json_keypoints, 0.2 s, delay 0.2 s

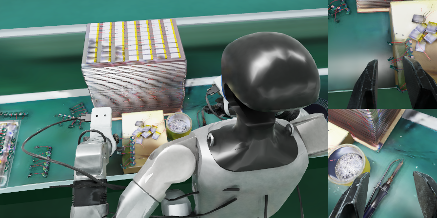R 248 -25 126, 64 37 -67, 48 -88 -3, 49. L 153 290 139, 66 -4 -75, -7 -100 0, 25. Camera -217 184 723, 61 -8 -79, -12 -99 0
{"right": {"points": [171.5, -69.5, 206.1, 231.9, 5.3, 126.5, 264.9, -55.1, 124.6]}, "left": {"points": [73.9, 295.4, 229.7, 151.1, 267.6, 139.2, 154.1, 312.9, 139.2]}}

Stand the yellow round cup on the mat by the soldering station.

{"right": {"points": [177.5, 16.4, 178.9, 234.5, 65.7, 82.2, 252.7, 19.3, 82.2]}, "left": {"points": [74.9, 296.3, 230.9, 153.0, 268.7, 141.2, 155.9, 313.9, 141.3]}}
